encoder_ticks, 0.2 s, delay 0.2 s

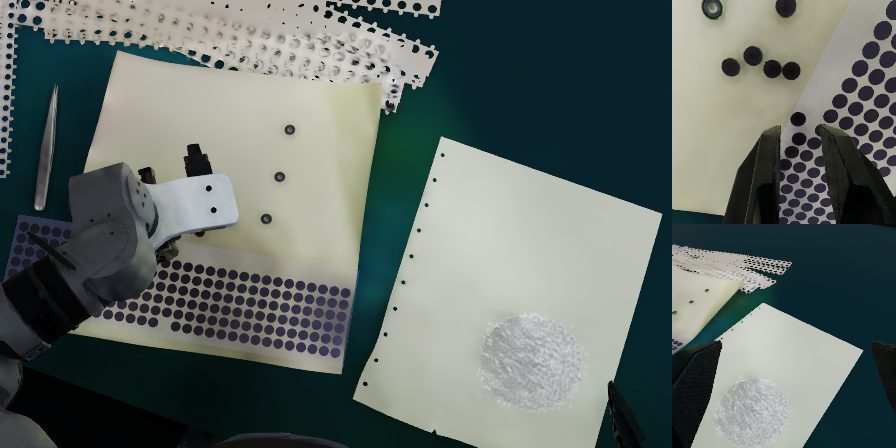R joints 22 -20 -68 -36 32 43 74, 166 -275 175, 88 40 -26, 40 -92 -6, 82. L joints -55 55 -52 -10 4 68 -72, 270 160 26, 3 -10 -99, -94 -34 1, 21. Camera 103 -18 960, 21 2 -98, 8 -100 0
2302,1818,1277,1643,2408,2538,2888,82,1425,2671,1453,1940,2096,2827,1231,21

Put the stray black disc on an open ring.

2302,1818,1277,1643,2408,2538,2888,82,1445,2658,1455,1976,2097,2793,1253,20
